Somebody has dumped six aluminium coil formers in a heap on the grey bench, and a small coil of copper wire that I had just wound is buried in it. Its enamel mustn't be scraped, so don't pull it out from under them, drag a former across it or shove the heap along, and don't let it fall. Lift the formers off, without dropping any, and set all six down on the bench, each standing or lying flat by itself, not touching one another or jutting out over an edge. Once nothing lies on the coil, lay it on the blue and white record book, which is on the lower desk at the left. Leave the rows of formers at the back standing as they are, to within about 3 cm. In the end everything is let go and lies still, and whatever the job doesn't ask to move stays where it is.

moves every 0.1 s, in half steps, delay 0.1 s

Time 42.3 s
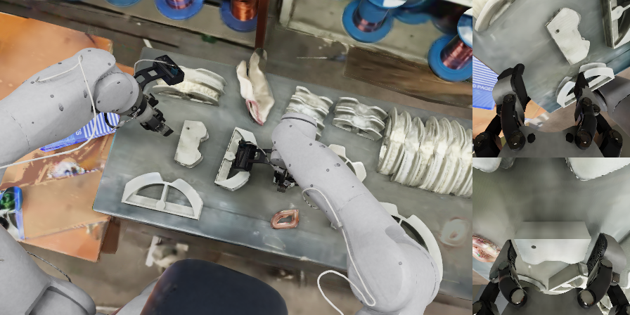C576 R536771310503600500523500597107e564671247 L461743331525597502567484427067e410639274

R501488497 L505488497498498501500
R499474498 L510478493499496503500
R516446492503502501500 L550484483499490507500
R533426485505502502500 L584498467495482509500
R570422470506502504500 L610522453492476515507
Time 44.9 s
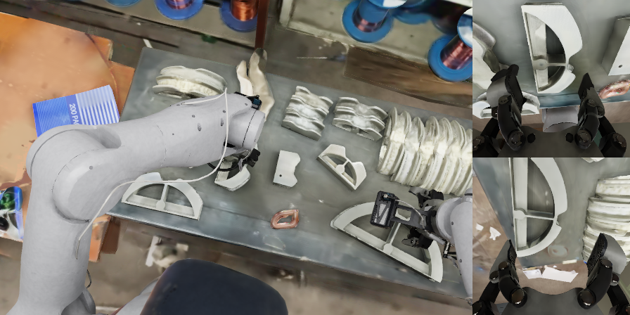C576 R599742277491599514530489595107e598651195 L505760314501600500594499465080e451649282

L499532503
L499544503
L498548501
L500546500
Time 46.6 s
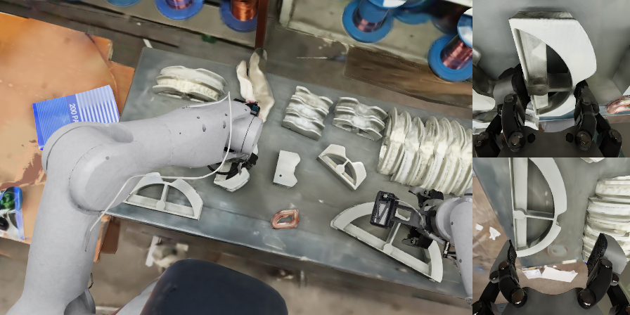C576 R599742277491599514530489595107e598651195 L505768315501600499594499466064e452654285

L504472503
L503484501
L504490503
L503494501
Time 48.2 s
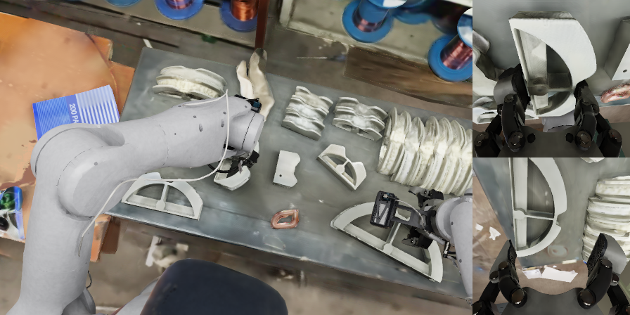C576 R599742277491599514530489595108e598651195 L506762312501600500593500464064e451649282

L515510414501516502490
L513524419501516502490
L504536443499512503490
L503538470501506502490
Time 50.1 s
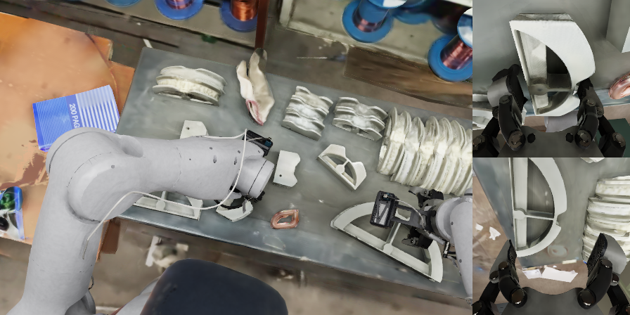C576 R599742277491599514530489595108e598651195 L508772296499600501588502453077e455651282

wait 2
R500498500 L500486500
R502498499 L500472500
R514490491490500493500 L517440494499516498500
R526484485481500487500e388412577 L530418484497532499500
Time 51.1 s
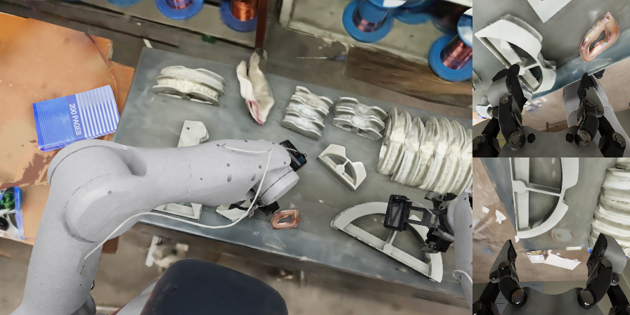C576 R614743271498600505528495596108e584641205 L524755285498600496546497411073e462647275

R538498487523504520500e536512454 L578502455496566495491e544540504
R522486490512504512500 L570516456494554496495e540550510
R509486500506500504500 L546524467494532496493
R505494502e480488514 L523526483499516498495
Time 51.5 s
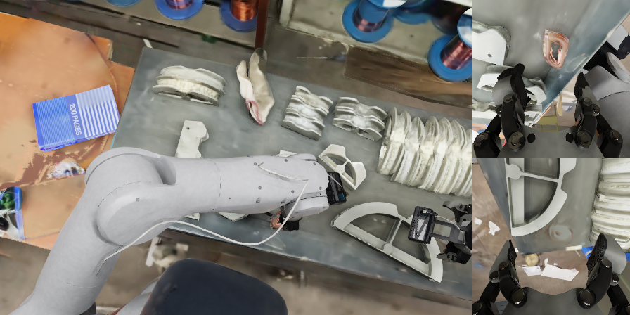C576 R618742270491599513530490595108e588642201 L535758278498600493516493402065e468652274

Re478488519 L506516495500506500500
R505498497 L502506499e498512510
Le494508511
L504498498
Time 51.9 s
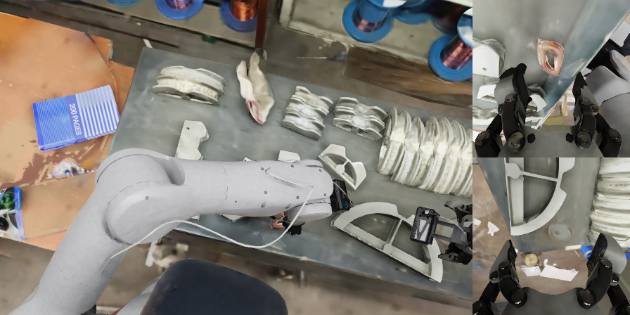C576 R618742270491599514529490595108e586641202 L535760278498600493513493401062e470655275

L504498498
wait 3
L502506499
L501514497
L500530496499500498500
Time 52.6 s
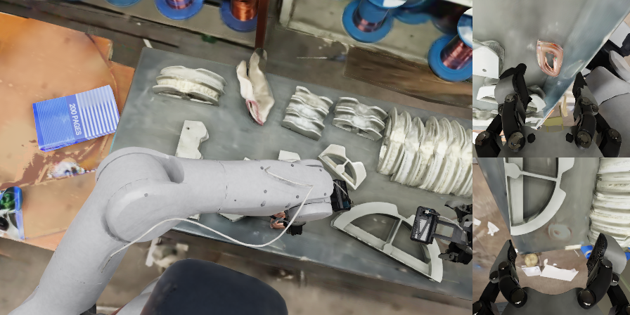C576 R618741270491599514530489595108e586641202 L536761278499600493514493401062e470657276

L499544498e499532521
L496550495e498538525
L498548492
L500532496
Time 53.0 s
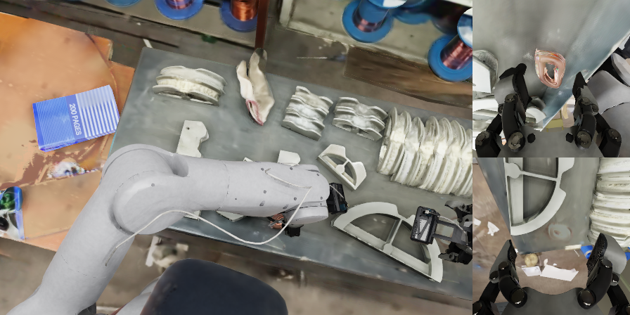C576 R618741270491599514530489595108e586641202 L536769277499600493513493401062e471661279

L497522499
L498510501502498499460
L498506501502498499460e490514516
L497502499500500500460e489514514
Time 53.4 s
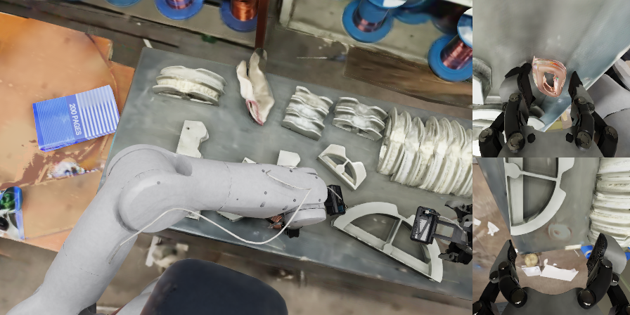C576 R618741270491599514530489595108e586641202 L536772278500600494514495401041e471664280

L500502496497500499460
L498502496498502501460
L499502498500502500460
hold
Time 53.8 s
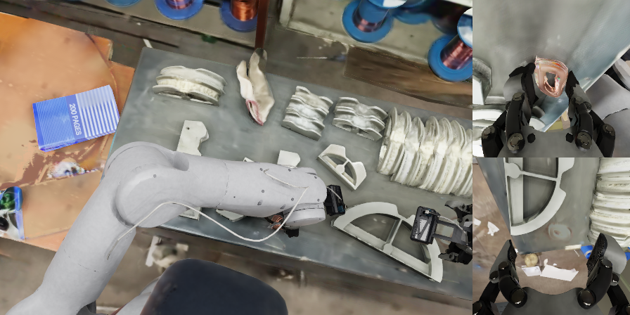C576 R618741270491599514530489595108e586641202 L536772277500600493514493401041e470665281

hold
L498494501
L498486501
L500472500
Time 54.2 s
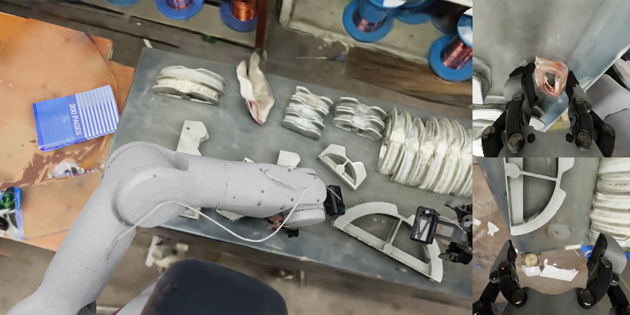C576 R618741270491599514530489595108e586641202 L535771277500600493514493401041e469664281

L503460501
L503464501e484492508
L501474502e485500509
L502488499
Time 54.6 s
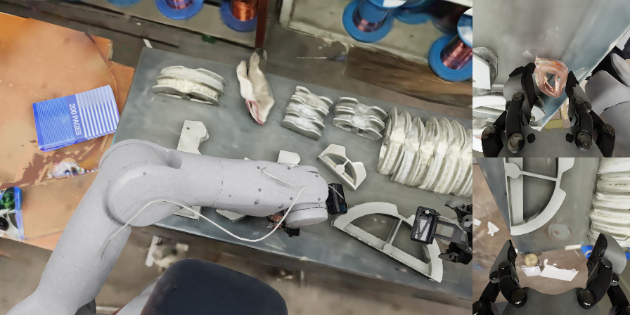C576 R618741270491599514530489595108e586641202 L535765277500600494514494401041e467662281

hold
hold
hold
L499486503
L497474504
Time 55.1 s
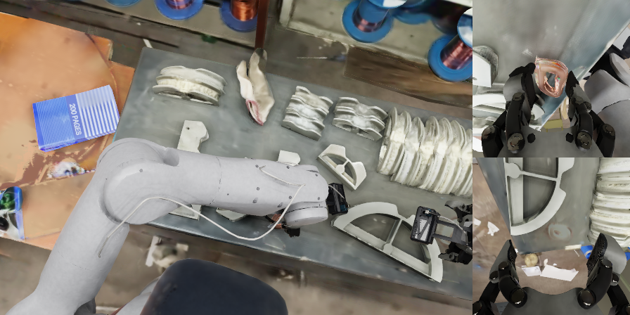C576 R618741270491599514530489595108e586641202 L535764277500600493514493401041e465661282

L473450517500498500490
L449432528501496502490
L419432549501494502490
L399444558501494502490
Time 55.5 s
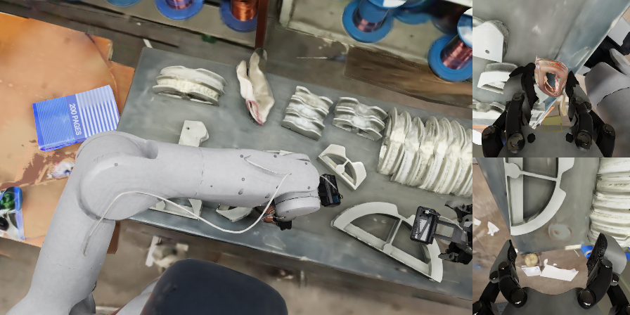C576 R618741270491599514530489595108e586641202 L523752283498600493516493402041e453654284

L382460568504492503490
L381470567504492503490e385480514
L379478568502492504490e386492511
L380486565499492503490
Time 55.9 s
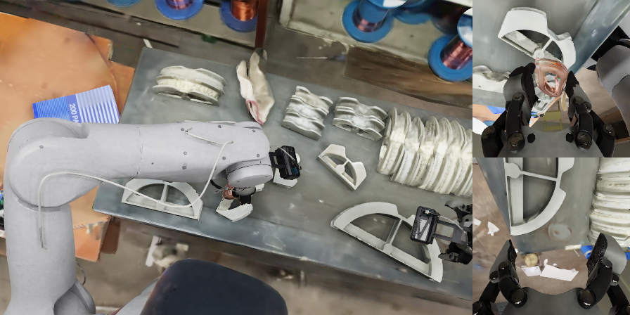C576 R618741270491599514530489595108e586641202 L501747295497600494521495402041e434649286

L379492568501490502490
L379496568502490504490
L377500567502490504490
L378504566502490504490
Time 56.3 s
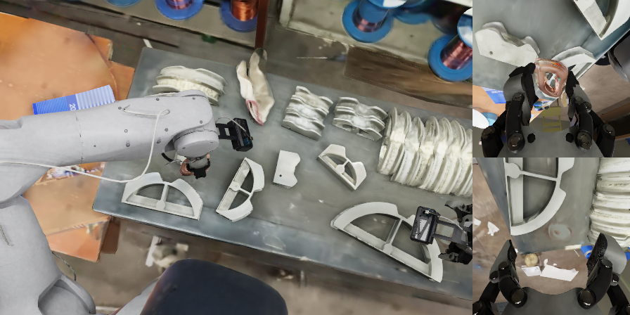C576 R618741270491599514530489595108e586641202 L473747311494600494527496404041e413651285

L378510566502488504490
L379514568504488503490
L379518568504488503490
L381522567502488504490
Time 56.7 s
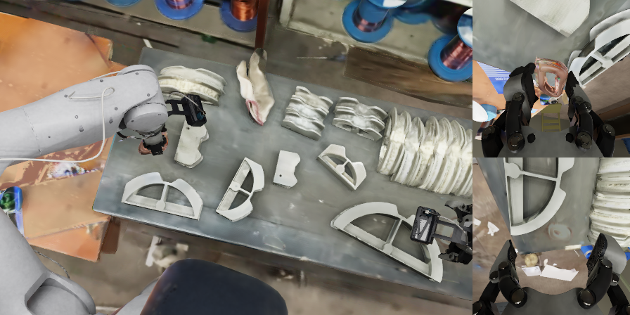C576 R618741270491599514530489595108e586641202 L452750322492600496533498405041e400654282

L383528566502490504490
L382534564502490504490
L383542561502488504490
L383548561502488504490
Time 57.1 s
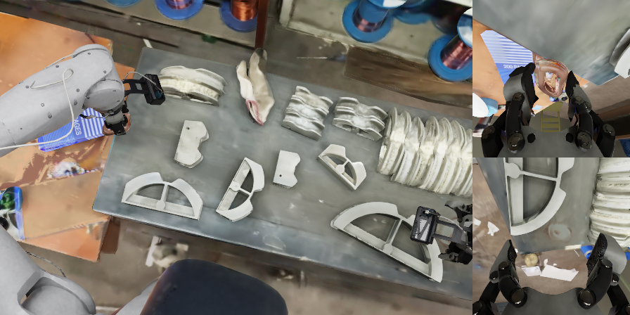C576 R618741270491599514530489595108e586641202 L428756336490599497538501408041e393661282

L387558560502490504490
L388564557502490504490
L394578552500490504490
L399588549500492504490
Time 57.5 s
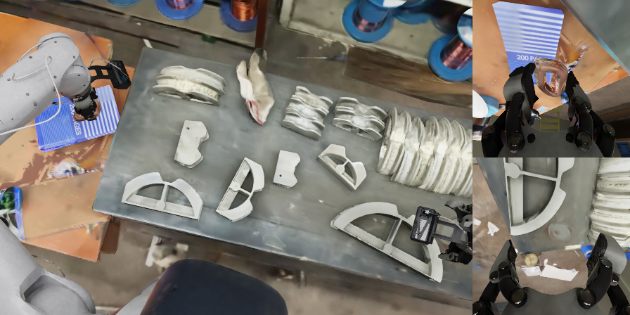C576 R618741270491599514530489595108e586641202 L404771349489599497544503410041e393671286

L422594536500494504490
L439596526500494504490
L467582513
L482566504
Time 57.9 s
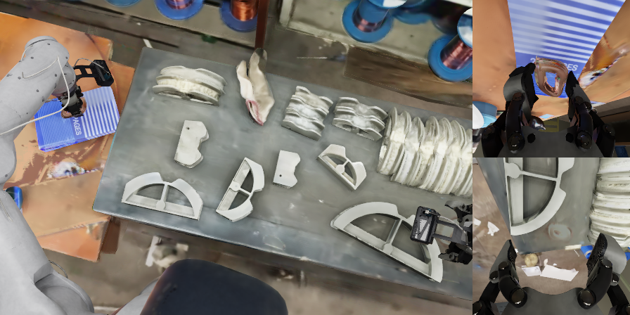C576 R618741270491599514530489595108e586641202 L394787354487599497547504412041e397680290

L496542502
L497528499
L498518501
L501514502
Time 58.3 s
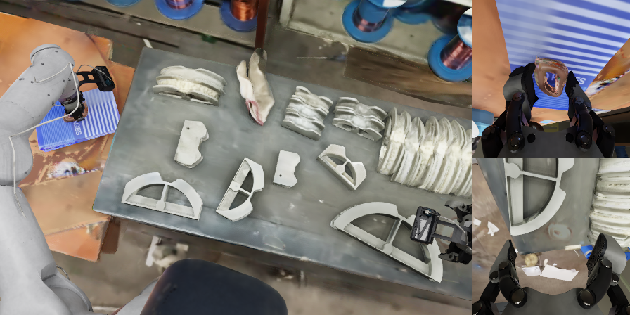C576 R618741270491599514530489595108e586641202 L393794354487599497547503412041e399686292

L501508502
L499504498
L499504498
L499504498
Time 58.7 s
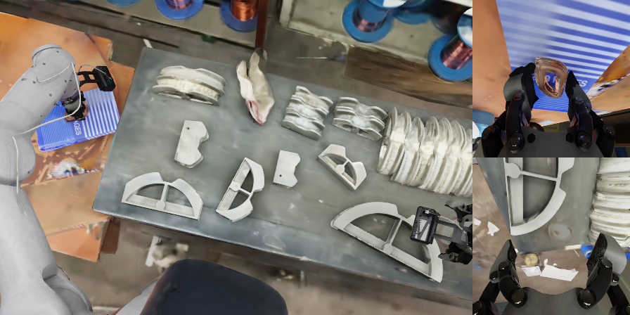C576 R618741270491599514530489595108e586641202 L394794355487599497547504412040e400686292

L498504496
L498504496
L499504498
L499504498
L498504496500498500515
L498504496500498500515
L500504496500500500513
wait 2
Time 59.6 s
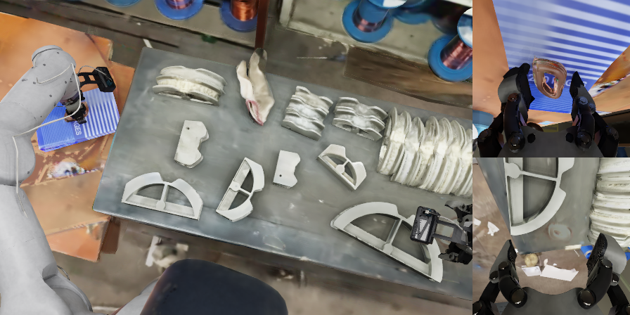C576 R618741270491599514530489595108e586641202 L394795354487599497547504412054e399686292

hold
L501484502
L504470503
L504436505
L505410502
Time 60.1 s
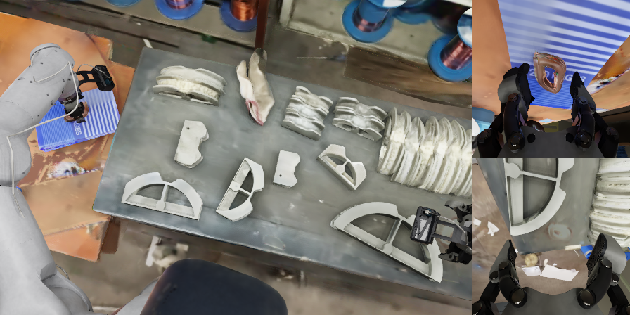C576 R618741270491599514530489595108e586641202 L393789354486599496547503412054e397682291

L504400505
L504404505
L504430503
L504454503
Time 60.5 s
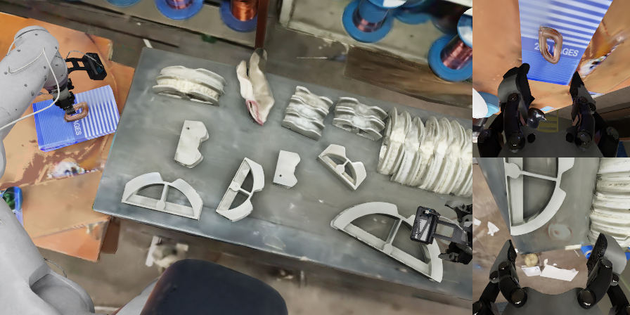C576 R618741270491599514530489595108e586641202 L394770354486599497547504412054e393674287

L502480499
L503494501
hold
hold
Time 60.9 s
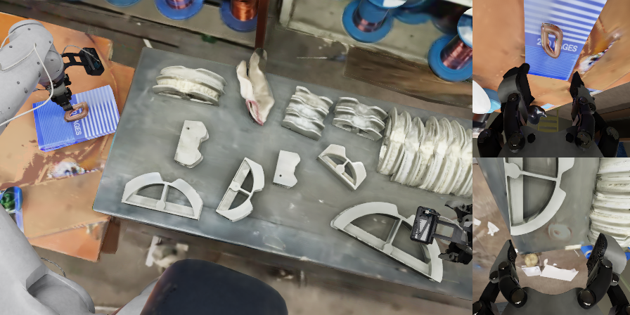C576 R618741270491599514530489595108e586641202 L394768354486599497547504412054e393672286

hold
hold
hold
hold
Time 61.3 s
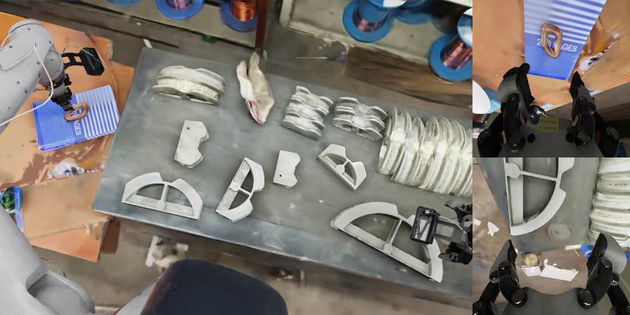C576 R618741270491599514530489595108e586641202 L394768354487599497547504412054e393672286

hold
hold
hold
hold
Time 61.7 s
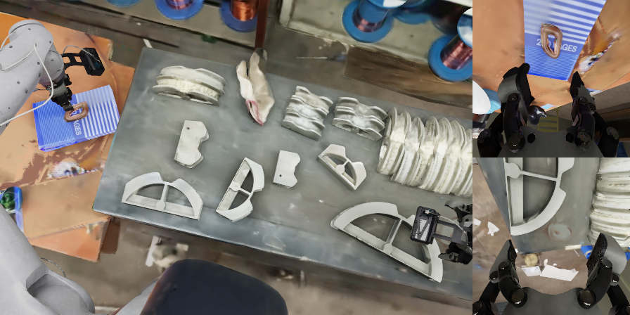C576 R618741270491599514530489595108e586641202 L394768354487599497547504412054e393672286

hold
hold
hold
hold
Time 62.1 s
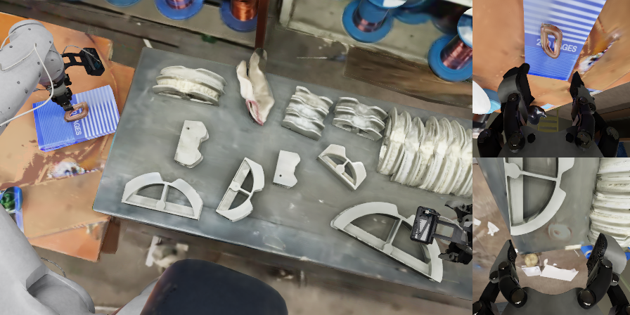C576 R618741270491599514530489595108e586641202 L394768354487599497547504412054e393672286

done
